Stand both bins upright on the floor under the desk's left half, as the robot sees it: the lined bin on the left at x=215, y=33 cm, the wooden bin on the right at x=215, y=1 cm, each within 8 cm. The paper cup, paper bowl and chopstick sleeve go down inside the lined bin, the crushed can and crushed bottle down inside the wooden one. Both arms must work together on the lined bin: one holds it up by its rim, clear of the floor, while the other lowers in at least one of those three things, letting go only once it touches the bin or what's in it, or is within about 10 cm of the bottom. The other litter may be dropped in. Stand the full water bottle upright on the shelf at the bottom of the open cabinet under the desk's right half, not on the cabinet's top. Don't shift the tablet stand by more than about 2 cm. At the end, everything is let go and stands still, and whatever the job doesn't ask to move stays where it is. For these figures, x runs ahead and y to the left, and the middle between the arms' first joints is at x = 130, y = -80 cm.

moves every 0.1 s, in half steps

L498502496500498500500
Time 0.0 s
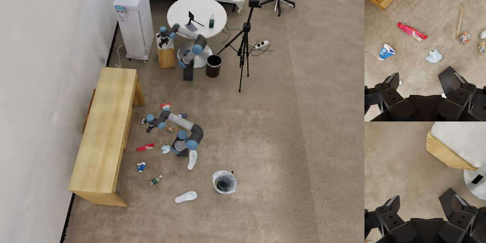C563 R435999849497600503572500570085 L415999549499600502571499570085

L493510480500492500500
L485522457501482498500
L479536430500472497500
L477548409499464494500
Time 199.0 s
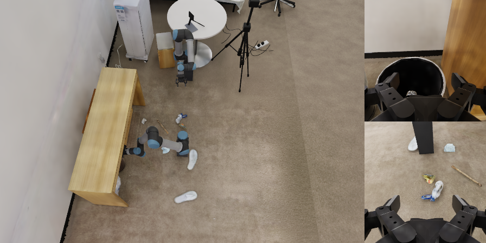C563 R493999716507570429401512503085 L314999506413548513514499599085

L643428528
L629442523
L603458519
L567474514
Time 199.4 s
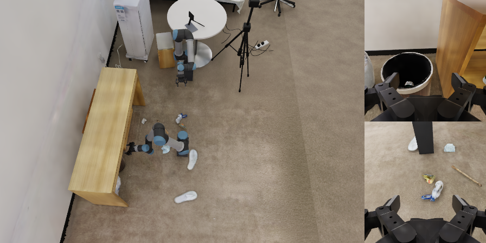C563 R493999716507570429401512503085 L336999510413547513514499599085

L530488507
L508496503
hold
hold
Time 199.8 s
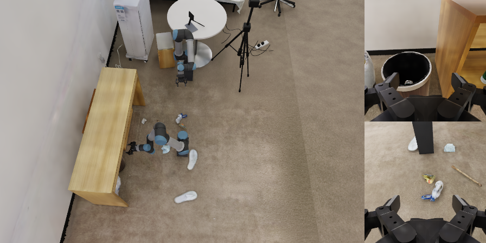C563 R493999716507570429401512503085 L338999510413547513514499599085

hold
hold
hold
hold
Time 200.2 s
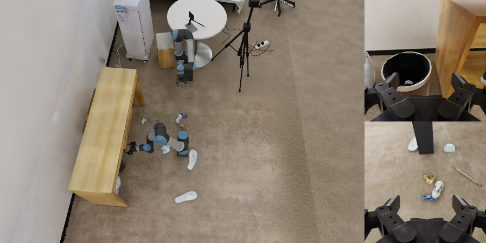C563 R493999716507570429401512503085 L338999510413547513514500599085

hold
hold
hold
hold
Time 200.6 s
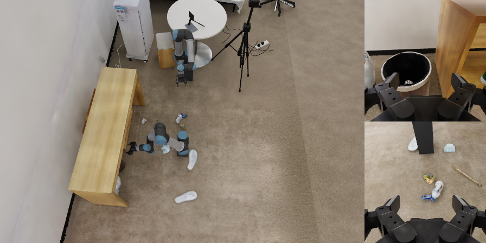C563 R493999716507570429401512503085 L338999510413547513514500599085

hold
hold
hold
hold
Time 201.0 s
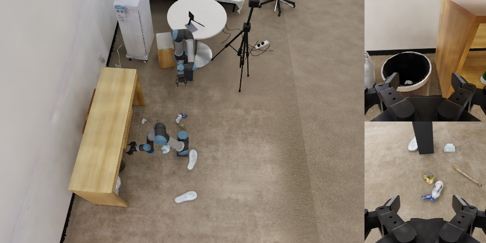C563 R493999716507570429401512503085 L338999510413547513514500599085

done
